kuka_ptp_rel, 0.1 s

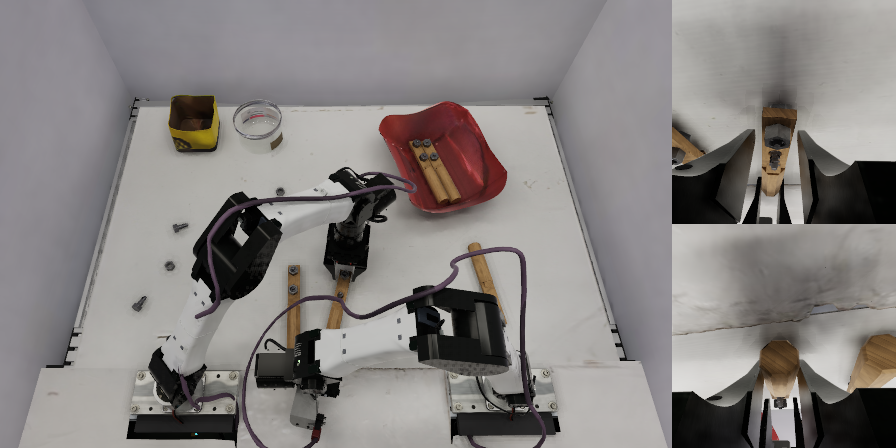R joints 88 118 72 -47 17 -74, 93 29 21, 28 -6 -96, 22 98 0, 27. L joints -48 128 99 -61 1 -37, 244 -3 34, -1 2 -100, -14 -99 -2, 38. Camera -164 18 978, 49 0 -87, -1 -100 0

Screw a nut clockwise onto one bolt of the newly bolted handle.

R: GRIP(0.0)
L: GRIP(38.0)
